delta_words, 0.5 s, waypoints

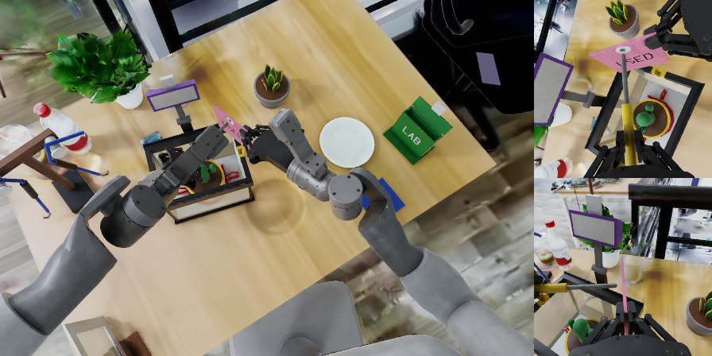R -46 734 343, -73 26 63, 66 1 75, 3. L -151 727 280, 15 76 64, 68 39 -62, 12. Camera 1025, 0 95 31, 100 0 0

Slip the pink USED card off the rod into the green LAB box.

R right 60 down 7 away 14 tipaway 0 close 3 L left 16 down 15 near 58 tipnear 4 tipright 4 close 12
